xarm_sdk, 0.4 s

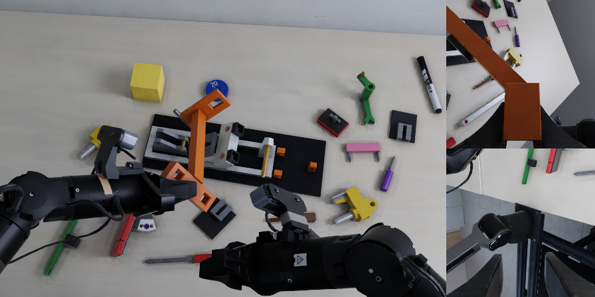R 112 3 301, -3 77 -64, 5 -64 -77, 34. L 230 69 272, 33 -80 -50, -37 -60 71, 18. Camera -1 -14 951, 40 4 -91, 10 -99 0
right.set_servo_cartesian([112.4, 2.8, 300.7, -129.7, -1.4, 3.1])
right.set_gripper_position(286)
left.set_servo_cartesian([230.4, 68.8, 272.2, 125.0, -29.5, 3.7])
left.set_gripper_position(153)

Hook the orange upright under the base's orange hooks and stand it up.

right.set_servo_cartesian([122.6, 6.8, 376.8, -117.5, -2.2, -3.8])
right.set_gripper_position(296)
left.set_servo_cartesian([230.2, 68.7, 272.2, 125.0, -29.5, 3.7])
left.set_gripper_position(0)
